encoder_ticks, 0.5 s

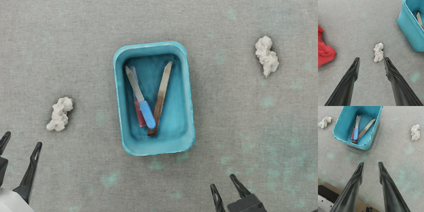R joints 0 -33 38 -38 14 -26 52, 212 -87 110, 68 29 -67, 40 -92 0, 21. L joints -1 34 -22 -21 -26 9 37, 265 146 91, 74 -27 -62, -36 -93 -2, 36. Camera 292 -12 707, 2 0 -100, -3 -100 0
2049,1667,2485,1611,2211,1753,2634,21,2031,2432,1793,1815,1758,2153,2467,36

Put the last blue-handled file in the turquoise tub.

done
